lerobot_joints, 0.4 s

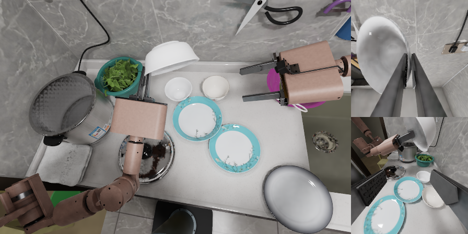R joints -41 64 75 -41 99 103 -95, 536 -219 269, -6 95 -32, 100 7 0, 81. L joints 57 96 152 79 82 -58 -84, 534 61 309, 93 -6 35, 1 99 13, 6. Camera 244 -120 684, 38 19 -91, 15 -98 -14
{"right_j1.pos": -40.7, "right_j2.pos": 63.9, "right_j3.pos": 75.0, "right_j4.pos": -40.7, "right_j5.pos": 99.0, "right_j6.pos": 103.1, "right_j7.pos": -95.3, "right_grip.pos": 99, "left_j1.pos": 56.9, "left_j2.pos": 95.9, "left_j3.pos": 152.0, "left_j4.pos": 78.7, "left_j5.pos": 82.1, "left_j6.pos": -58.2, "left_j7.pos": -83.7, "left_grip.pos": 8}

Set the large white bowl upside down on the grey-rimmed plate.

{"right_j1.pos": -40.7, "right_j2.pos": 63.9, "right_j3.pos": 75.0, "right_j4.pos": -40.7, "right_j5.pos": 99.0, "right_j6.pos": 103.1, "right_j7.pos": -95.3, "right_grip.pos": 100, "left_j1.pos": 55.2, "left_j2.pos": 93.8, "left_j3.pos": 150.1, "left_j4.pos": 79.9, "left_j5.pos": 87.3, "left_j6.pos": -40.8, "left_j7.pos": -61.6, "left_grip.pos": 0}
